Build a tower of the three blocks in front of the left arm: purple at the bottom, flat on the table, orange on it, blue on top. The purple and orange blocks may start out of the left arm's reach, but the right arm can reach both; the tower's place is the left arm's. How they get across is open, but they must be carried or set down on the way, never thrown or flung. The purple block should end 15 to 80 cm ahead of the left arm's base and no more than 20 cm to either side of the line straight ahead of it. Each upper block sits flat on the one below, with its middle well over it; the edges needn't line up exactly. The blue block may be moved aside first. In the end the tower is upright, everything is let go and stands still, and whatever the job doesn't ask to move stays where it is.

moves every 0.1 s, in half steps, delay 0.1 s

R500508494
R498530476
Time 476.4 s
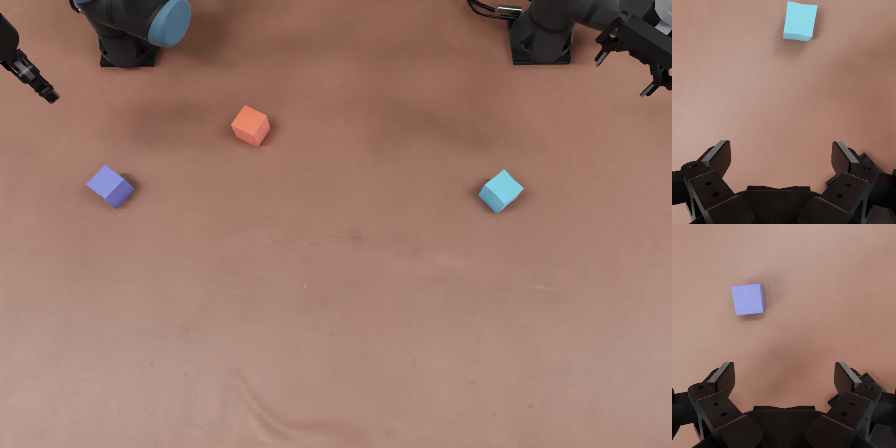C570 R358690383501600502426499567085 L620687383499600500428499569085

R496564452500496500500
R498606428500494500500
R502648410500492500500
R510682402498490500500
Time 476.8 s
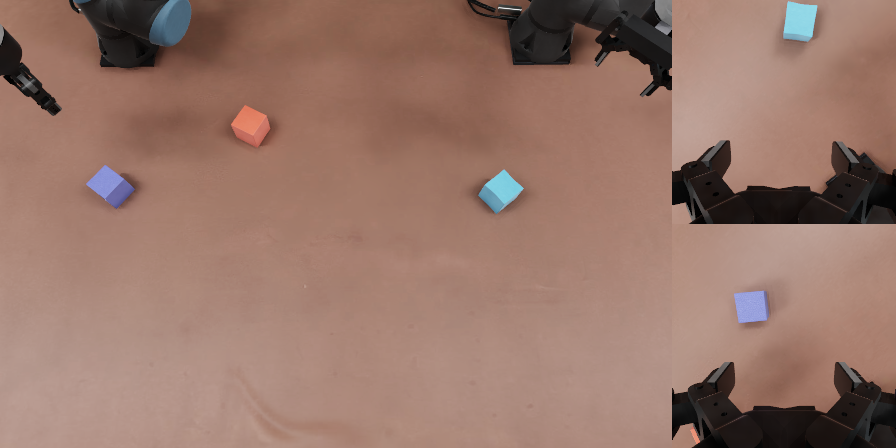C570 R357696378501600502425499566085 L620687383499600500428499569085

R520708406498490500500
R530720418498488500500
R538718438498490500500
R542702458500490500500
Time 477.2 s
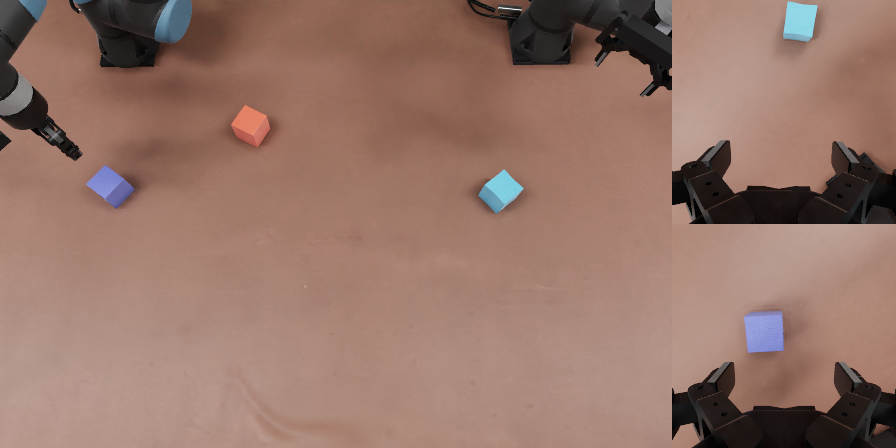C570 R358719366500600500422500563085 L620687383499600500428499569085

R542672476500492500500
R536630488500494500500
R526586498
R516552502
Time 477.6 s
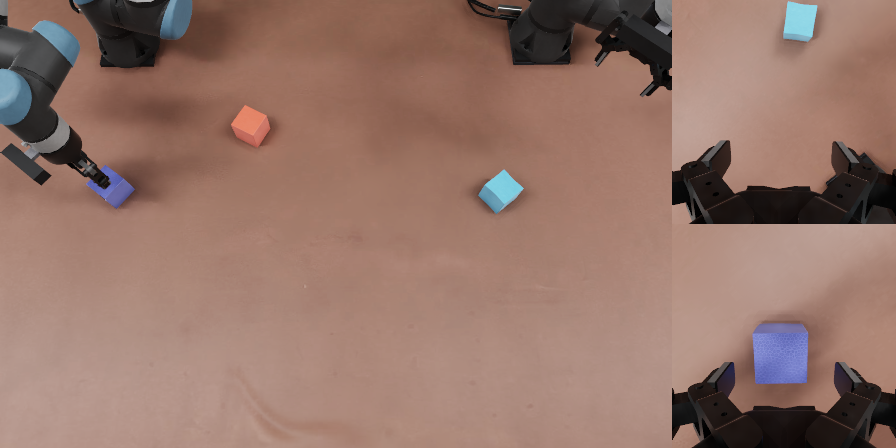C570 R363739361500600500420500560085 L620687383499600500428499569085

R510530504
R506516504
R504510504
R504508506
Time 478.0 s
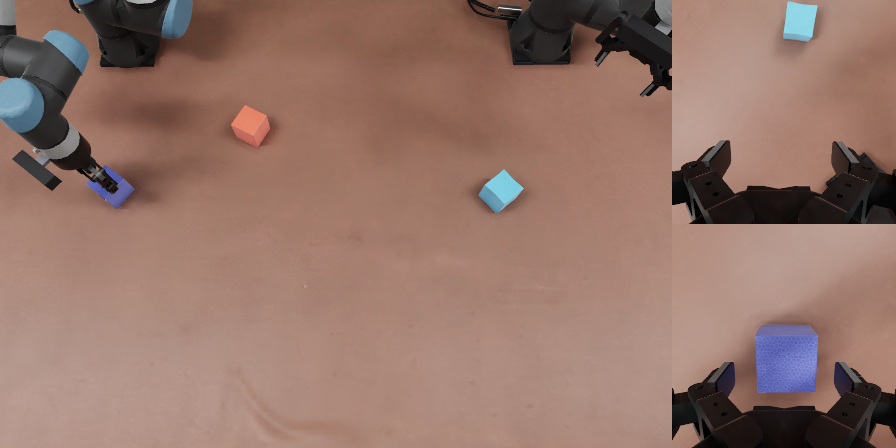C570 R364744361500600499420500560085 L620687383499600500428499569085

R502506506
R502504504
hold
hold
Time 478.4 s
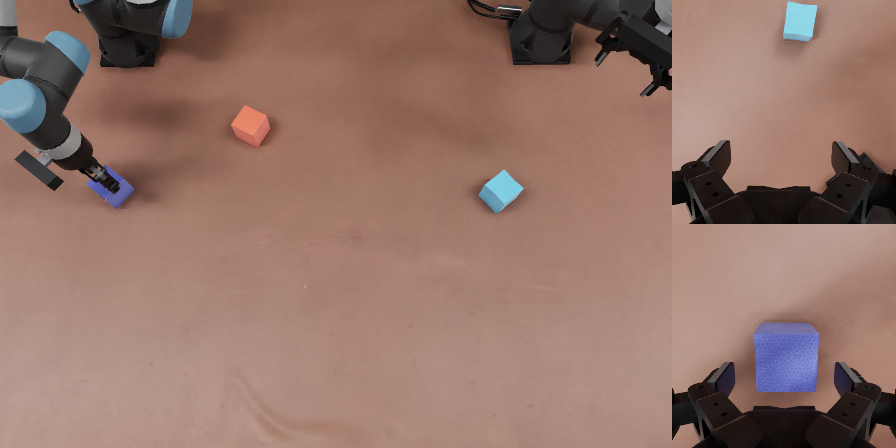C570 R364745362500600500420500560085 L620687383499600500428499569085

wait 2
R500510502
R498522504500498500500
R498532504
R498540504
R498546502
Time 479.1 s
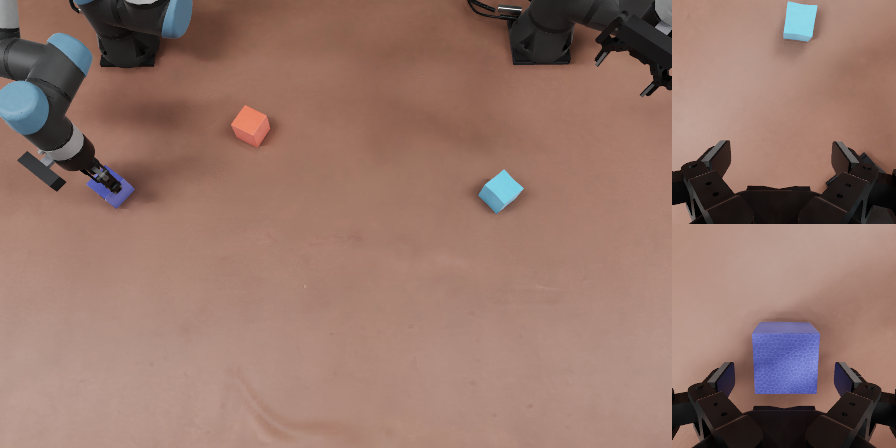C570 R365747362500600500419500559085 L620687383499600500428499569085

R498548502
R498548500
R498546500
R498538500
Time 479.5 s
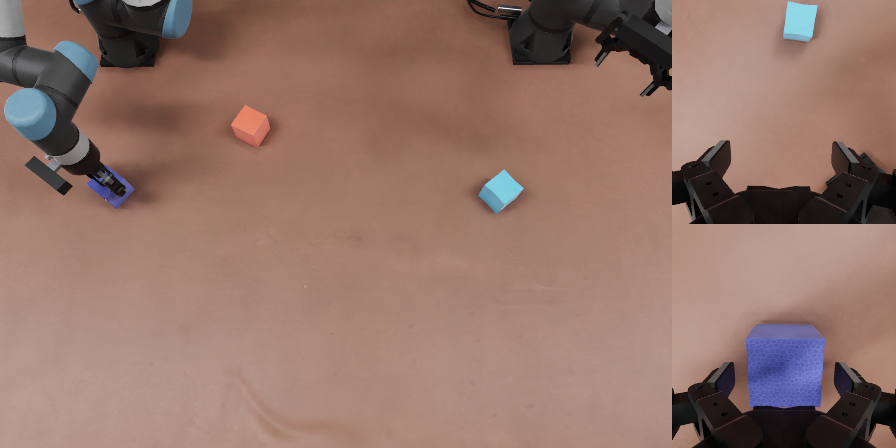C570 R365752362500600500419500559085 L620687383499600500428499569085

R498528500
R498520500
R498514500500500500460
R498508500500500500460
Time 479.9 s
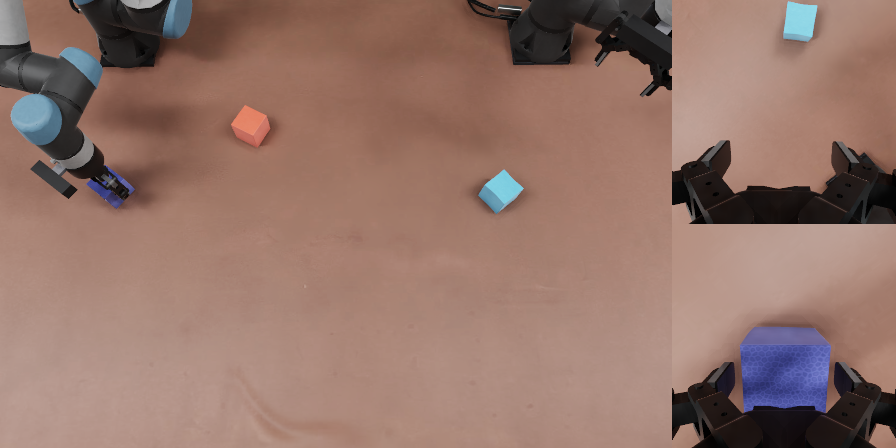C570 R365756362500600500419500559085 L620687383499600500428499569085

R498504498500500500460
hold
R498500498500500500460
R498498498500500500460
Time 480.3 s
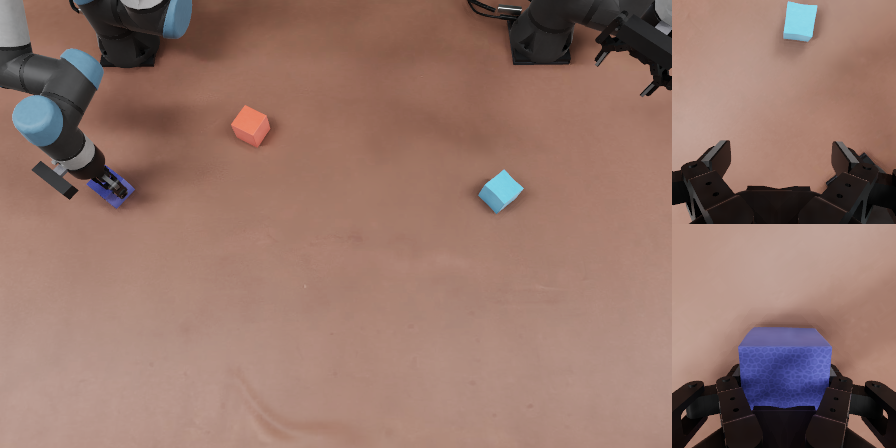C570 R365757362500600500419500559053 L620687383499600500428499569085

R498484498500500500460
R498468498500500500460
R498452498500500500460
R498440498
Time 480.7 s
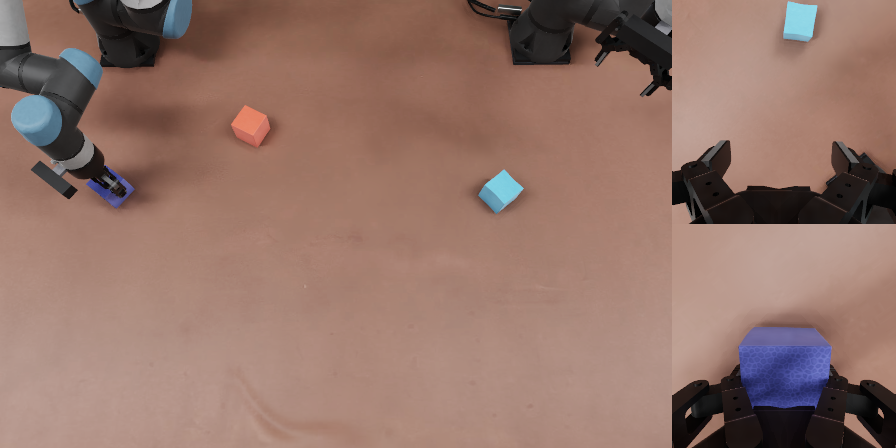C570 R365756362500600501419500559050 L620687383499600500428499569085

R498442498
R500448498
R500462498
R500474498
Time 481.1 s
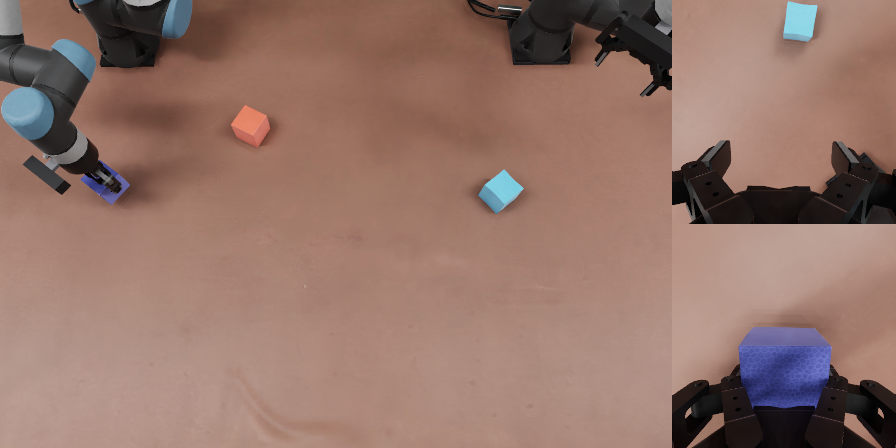C570 R364750362500600501419500559050 L620687383499600500428499569085

R500482498
R500488498
R500492498
hold
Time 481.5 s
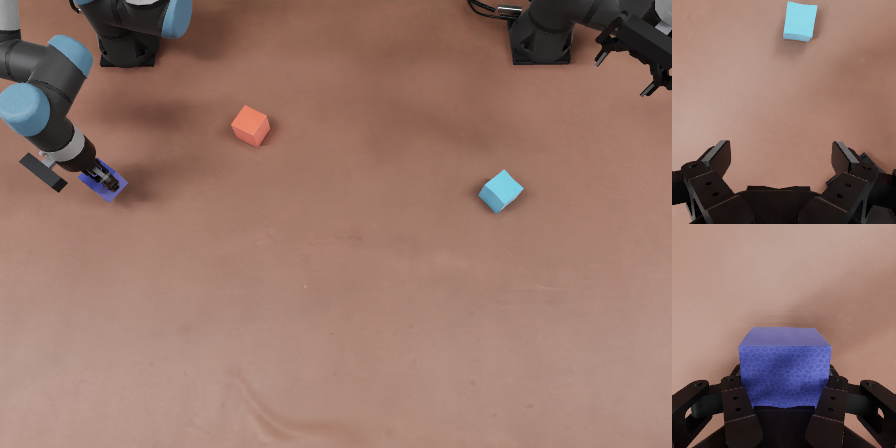C570 R364747362500600501419500559050 L620687383499600500428499569085

hold
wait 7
R500504502
hold
hold
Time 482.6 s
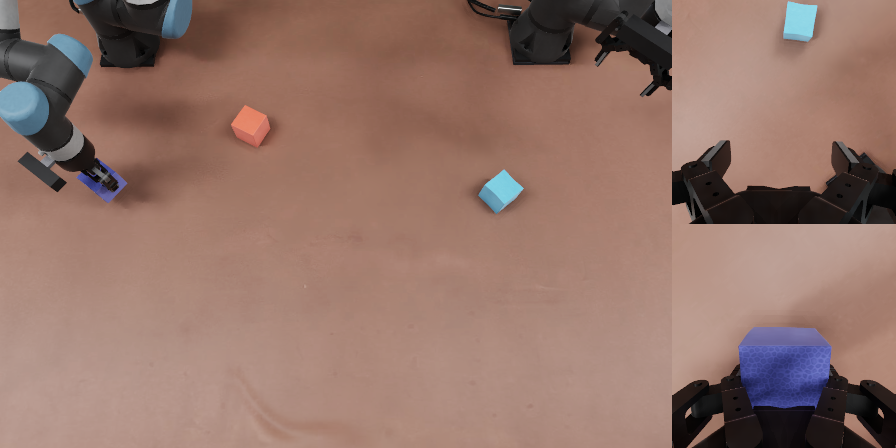C570 R364747362500600500419500559050 L620687383499600500428499569085

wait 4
R506498496
R524496484
R554492466500502502490
R594488444500504502490
R640486426
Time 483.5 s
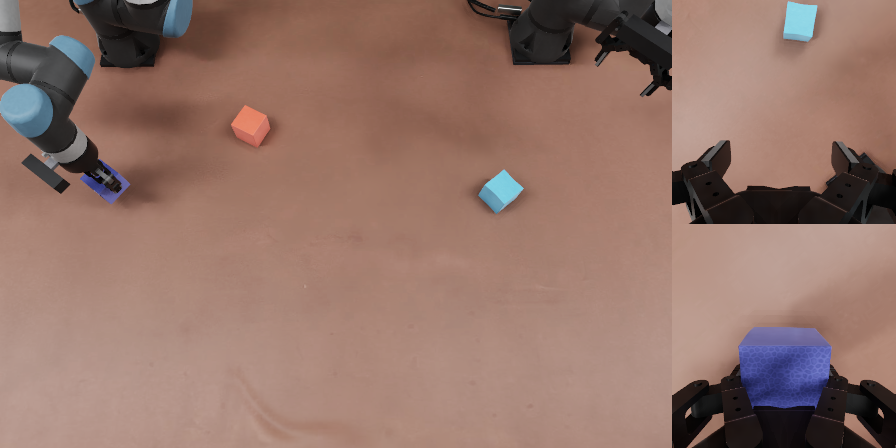C570 R367747361500600500419500559050 L620687383499600500428499569085

R690486413500506500490
R740486413500508500490
R700490433500506500490
R736492445500506500490
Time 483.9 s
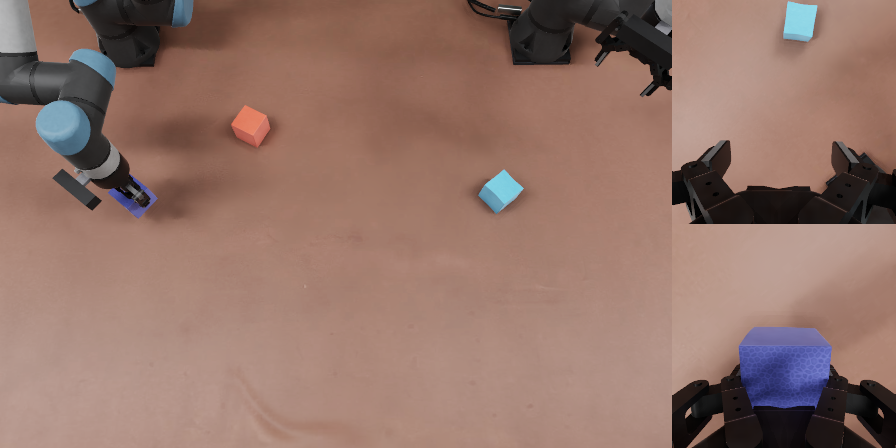C570 R387746351500600501421500561050 L620687383499600500428499569085

R774496463500508500490
R724498475
R770502495500506500490
R702502503
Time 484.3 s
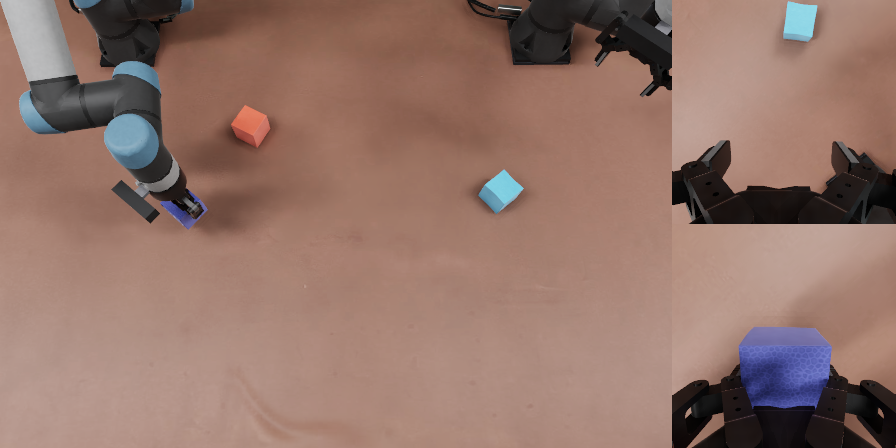C570 R416745346500600501423499563050 L620687383499600500428499569085

R750506527500506500490
R790512557500506500490
R742510553
R772514583500506500490
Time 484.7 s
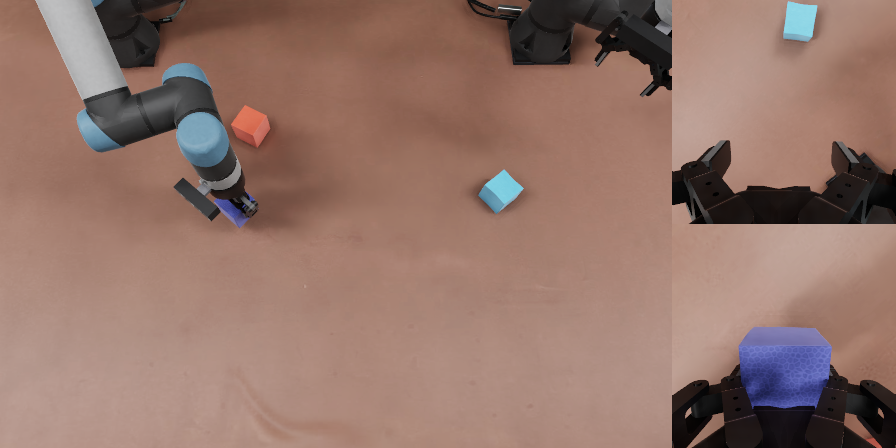C570 R445746348500600501424499565050 L620687383499600500428499569085

R700512569
R726516597500506500490
R740520623
R694516605
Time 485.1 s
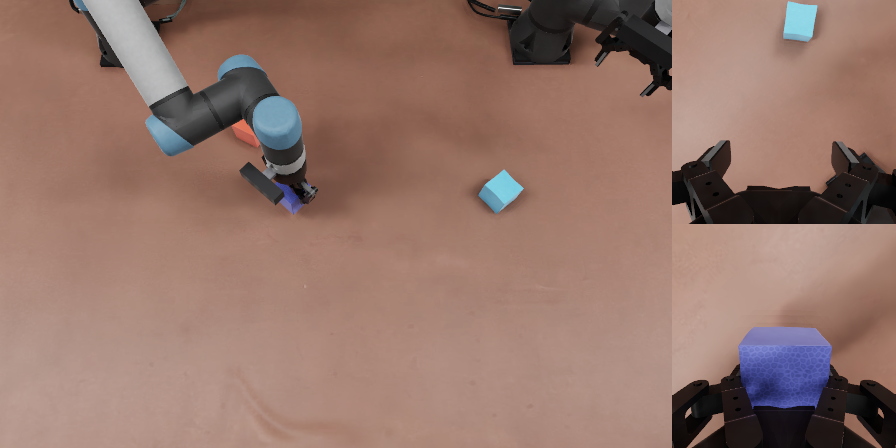C570 R473748357500600501426499567050 L620687383499600500428499569085

R700518623500504500490
R684518629
R666518625500504500490
R632514606
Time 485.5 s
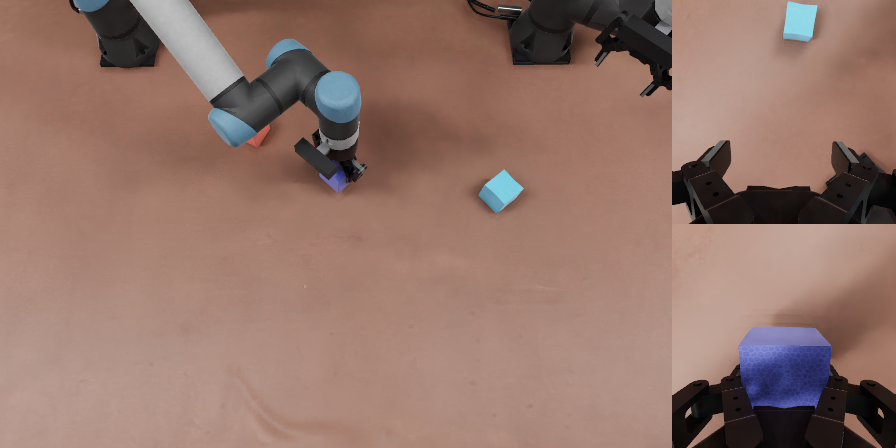C570 R497750371500600501427499568050 L620687383499600500428499569085

R590510574
R554504546
R530502524
R514500512
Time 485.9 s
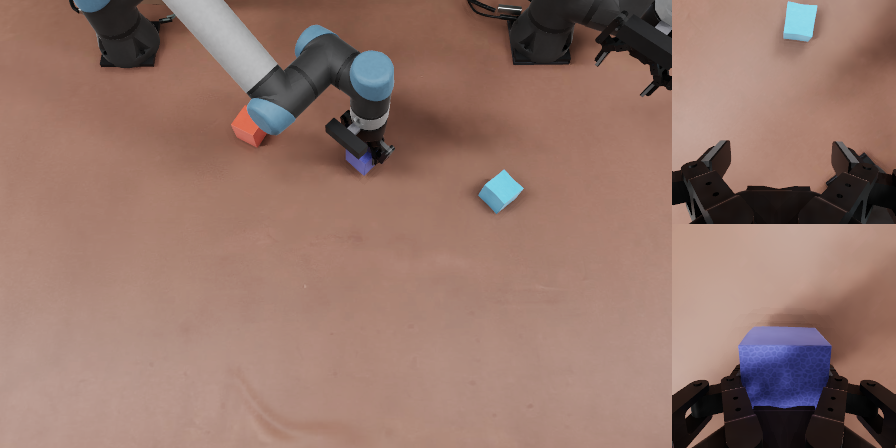C570 R510752381500600501427499569050 L620687383499600500428499569085

R508500506
R504498502
R504498502
hold
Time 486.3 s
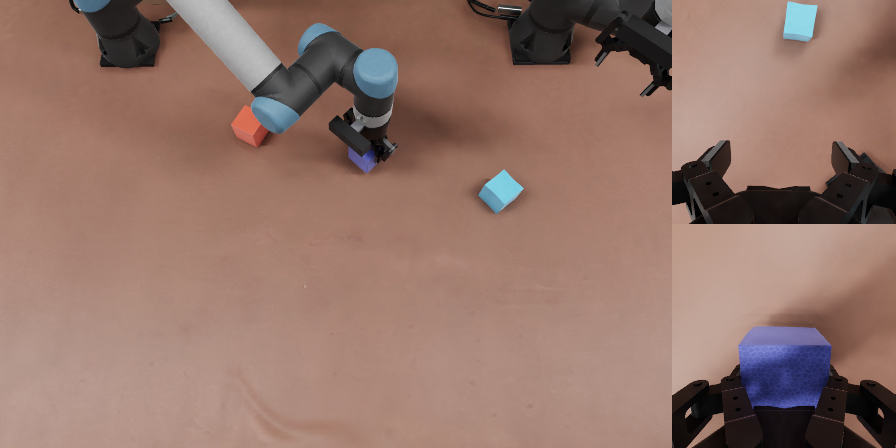C570 R511752382500600501427499569050 L620687383499600500428499569085

hold
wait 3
R498512498
R498524498498500498490
R498532498
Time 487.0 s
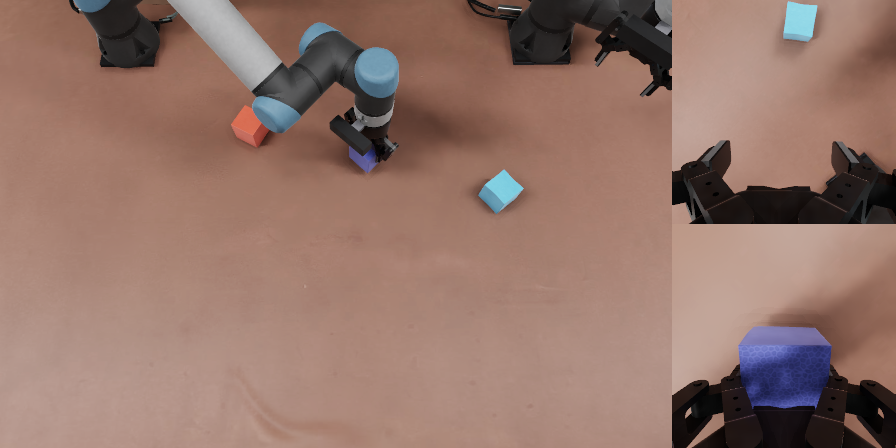C570 R511752382500600501427499569050 L620687383499600500428499569085

R498538500
R498534500
R498528500
R498520500
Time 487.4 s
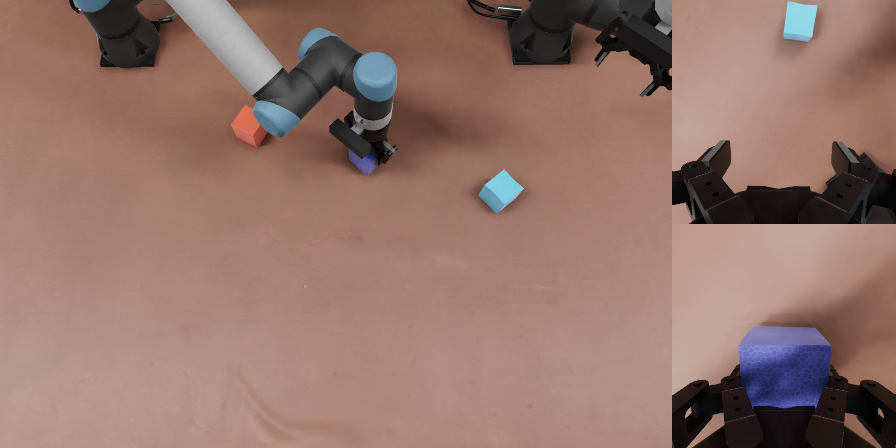C570 R511756382500600500427500569050 L620687383499600500428499569085

R498514500
R498508500500500502534
R498506500500500502534
R496496500500500502534
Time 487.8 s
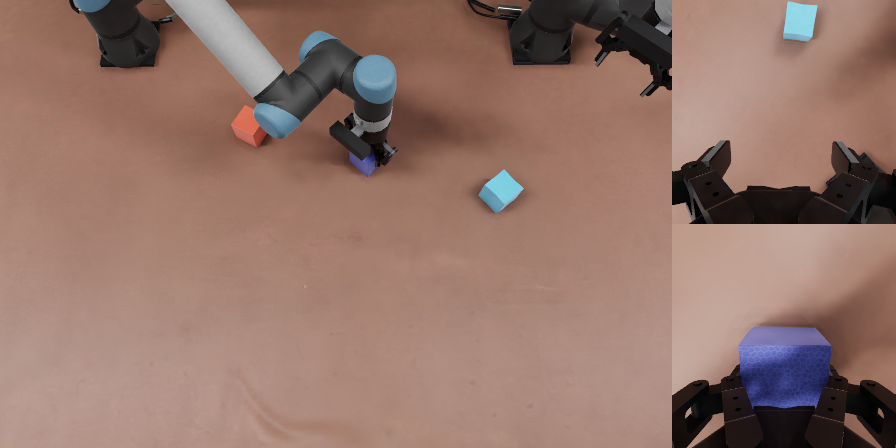C570 R511757382501600500427501569050 L620687383499600500428499569085

R496488500500500500534
R498452500500500500528
R498416500500500500513
R500412500
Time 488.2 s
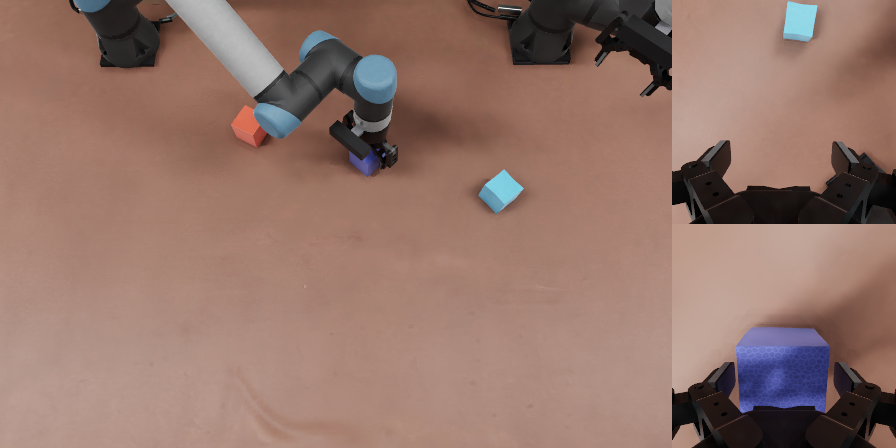C570 R511756383500600500427500569084 L620687383499600500428499569085

R500418498
R502440498
R502458498
R502472498
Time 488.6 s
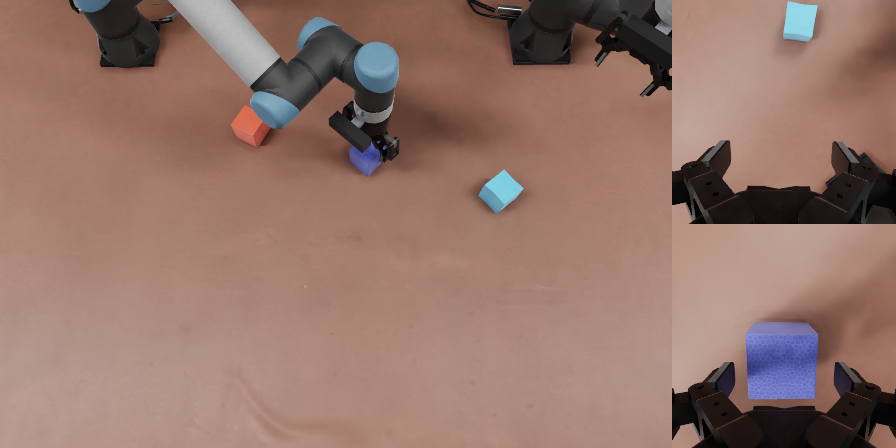C570 R511748383499600500427499569084 L620687383499600500428499569085

R502480498
R502482498
R502486498
R502490498
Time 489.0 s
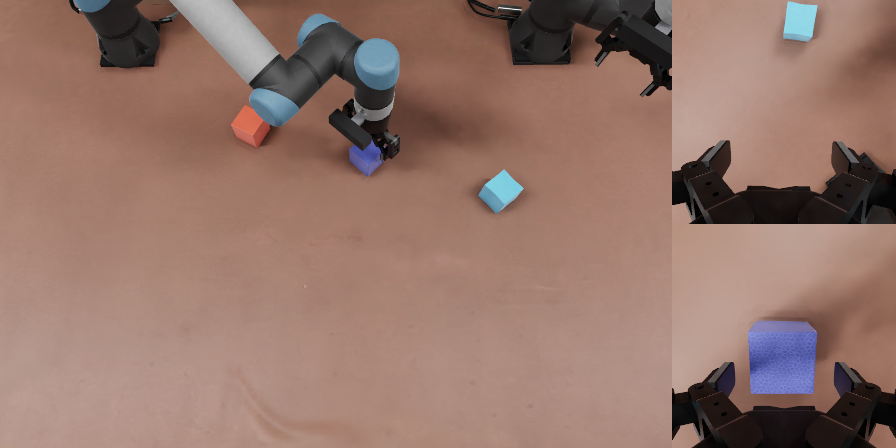C570 R511746383500600500427500569084 L620687383499600500428499569085

R500494498
hold
hold
hold
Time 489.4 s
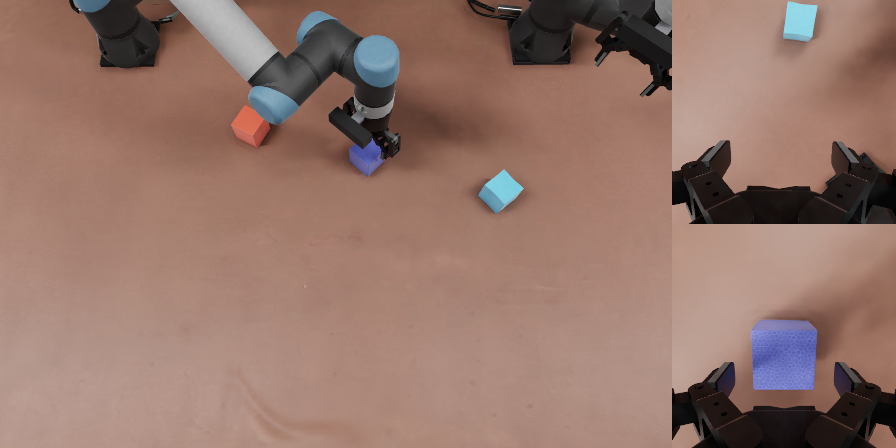C570 R511745382500600500427500569084 L620687383499600500428499569085

R500504500
R500504500
R498504500
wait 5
R490496492
R460476468
R412444432
R350406397
R282370371
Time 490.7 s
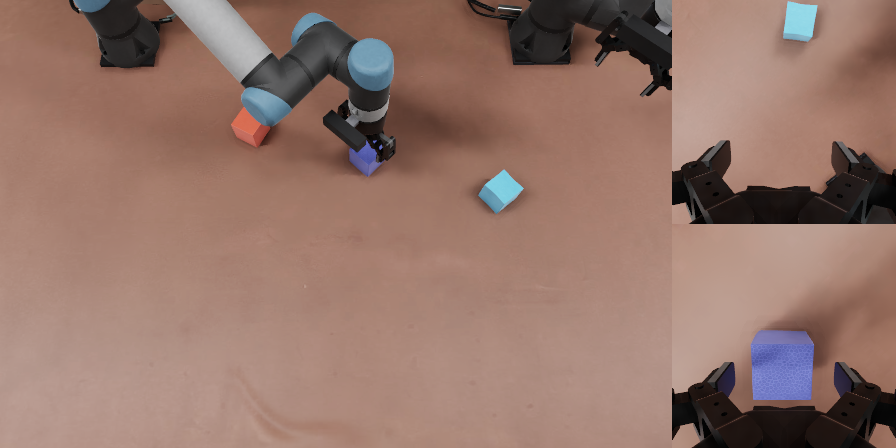C570 R507743379500600500427500569084 L620687383499600500428499569085

R312390393
R264372393
R322404427
R266386427
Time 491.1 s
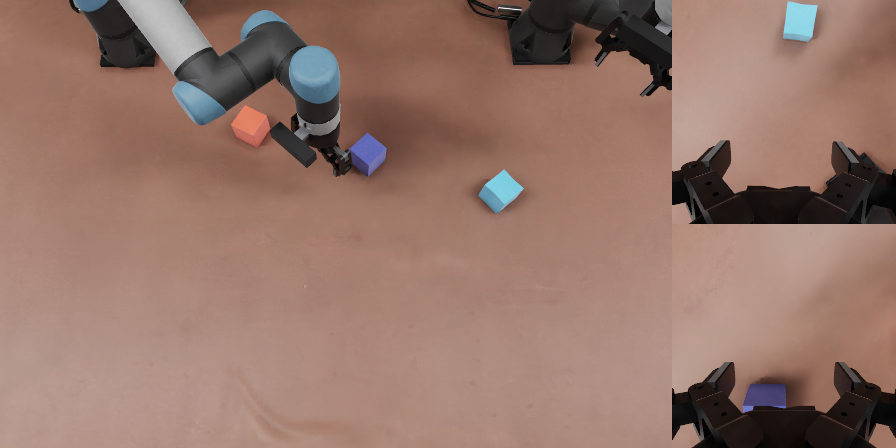C570 R483729364500600500427500569084 L620687383499600500428499569085

R320412451
R258394455
R312418473
R254402487
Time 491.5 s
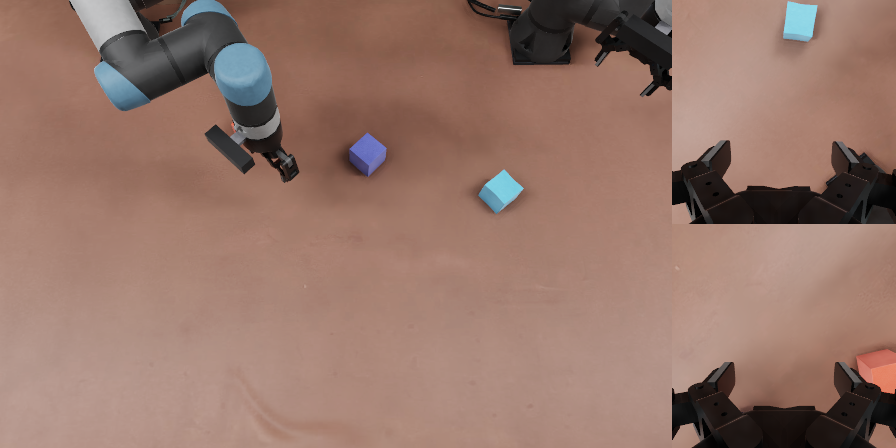C570 R458718357500600500427500569084 L620687383499600500428499569085

R310426497
R260416517
R228412545
R276430545
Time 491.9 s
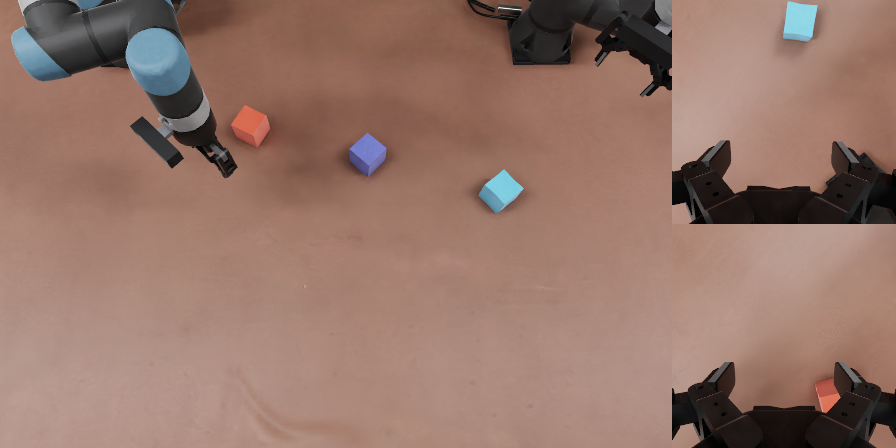C570 R431708355500600500427500569084 L620687383499600500428499569085

R262432573
R268444597
R320458585
R326466601
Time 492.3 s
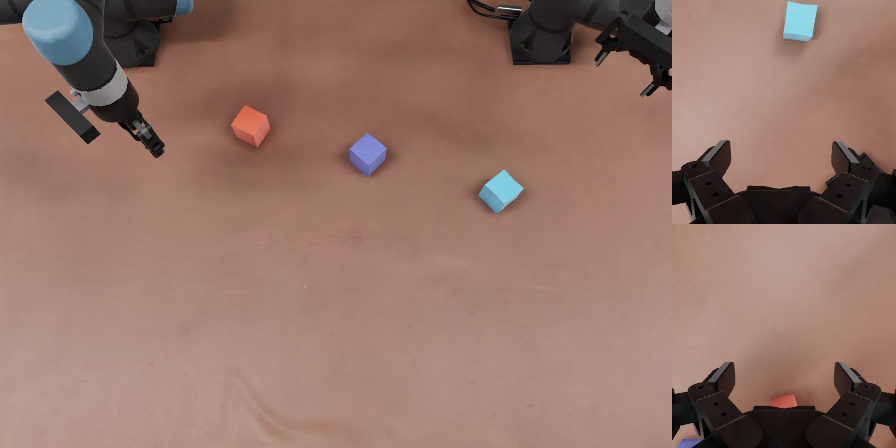C570 R401699362500600500427500569084 L620687383499600500428499569085

R344476609
R360484610
R382490604
R416496582
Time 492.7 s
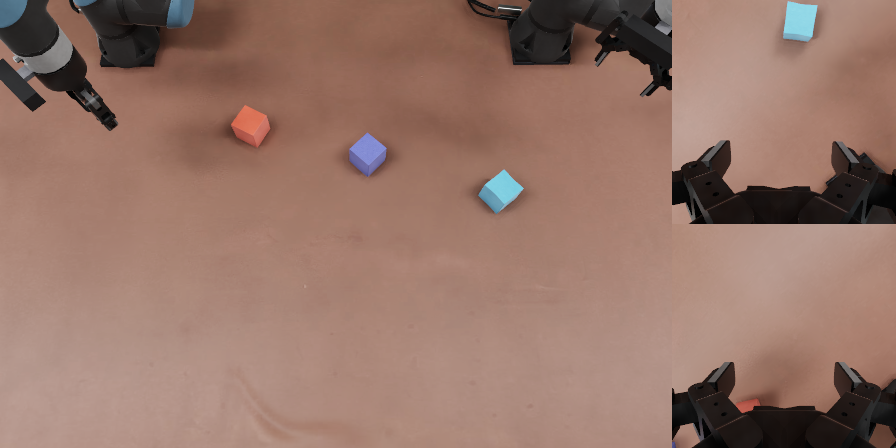C570 R382696374500600500427500569084 L620687383499600500428499569085

R448498556
R472500534
R486500518
R494498510
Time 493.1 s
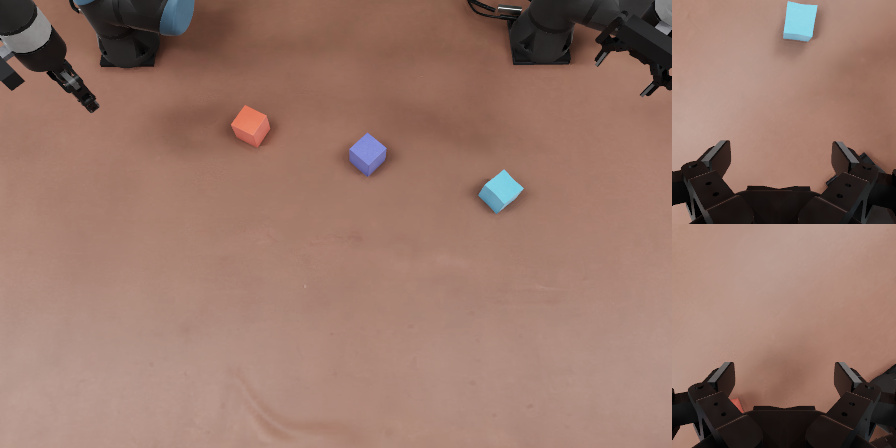C570 R374696382500600500427500569084 L620687383499600500428499569085

R498498506
R500498504
hold
hold
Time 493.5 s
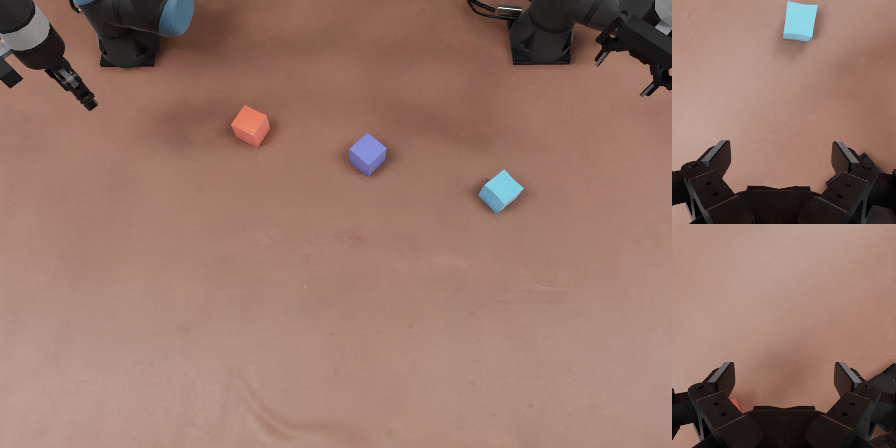C570 R373696383500600500427500569084 L620687383499600500428499569085

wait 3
L486506490
L444520462
L378544428
L294578397
L316570411
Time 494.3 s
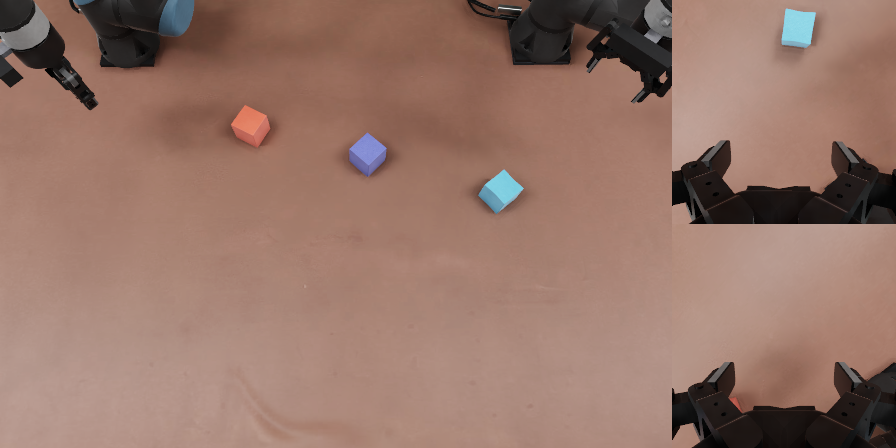C570 R373695383500600500427500569084 L614689379500600501428499569085

L250600409
L304580437
L238614447
L294590467
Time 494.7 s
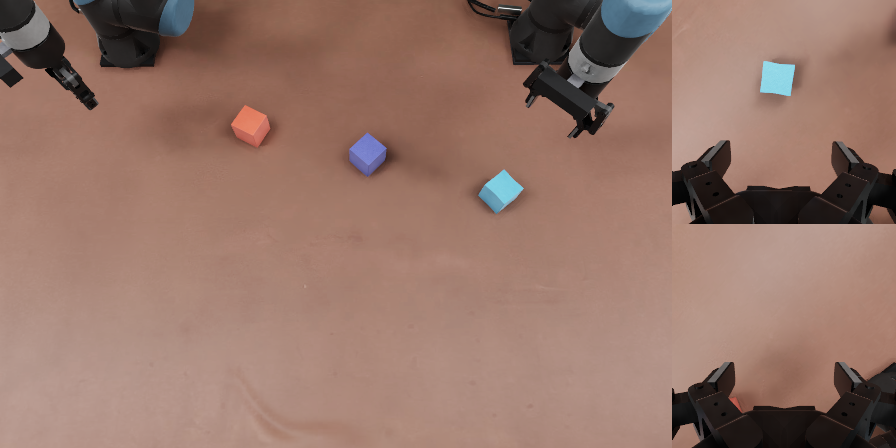C570 R373695383500600500427500569084 L589700369500600501428499569085

L228630487
L288604497
L234642525
L296612527
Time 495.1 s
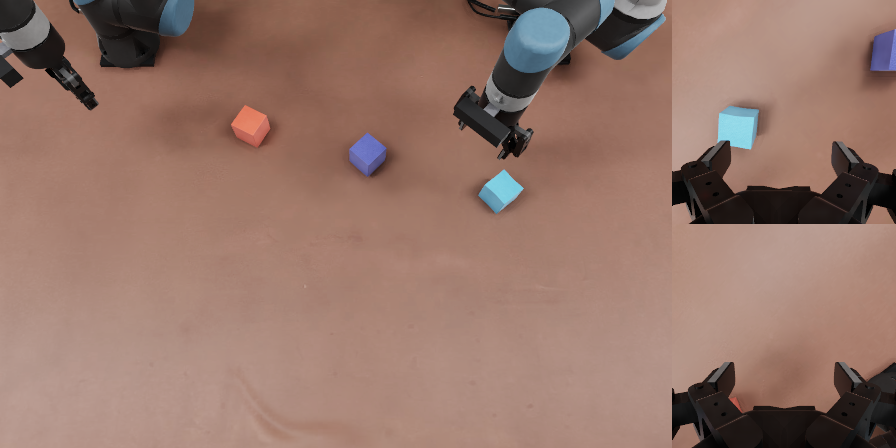C570 R373695383500600500427500569084 L560713366500600501428499569085

L258642559
L316610551
L298630575
L308632587
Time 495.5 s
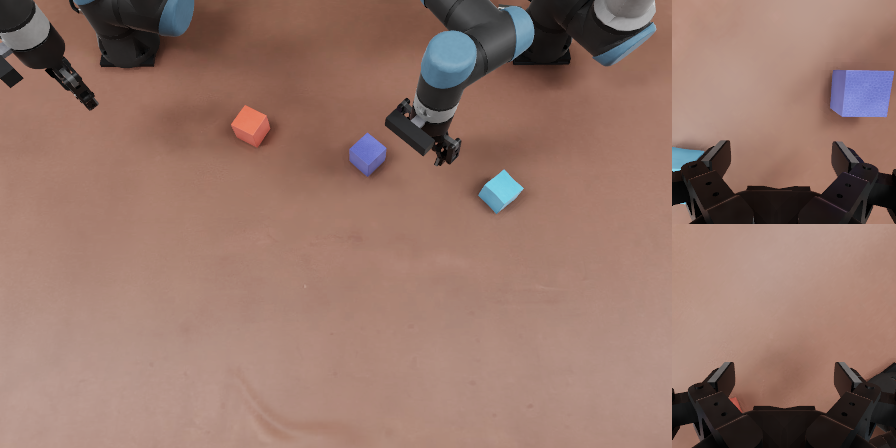C570 R373695383500600500427500569084 L534729371500600501428499569085

L336618583
L382586564
L426554542
L458528522
